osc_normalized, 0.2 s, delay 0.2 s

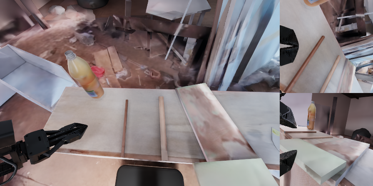R 87 -369 87, 70 68 -20, -3 -26 -97, 50. L 275 280 132, 59 -59 -56, -71 -71 0, 0. Camera 170 24 560, 55 8 -83, 7 -100 -6

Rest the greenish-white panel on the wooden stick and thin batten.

[0.010, 0.019, -0.096, 0.084, -0.011, -0.016, -0.04, 0.000, 0.000, 0.000, 0.000, 0.000, 0.000, 1.00]
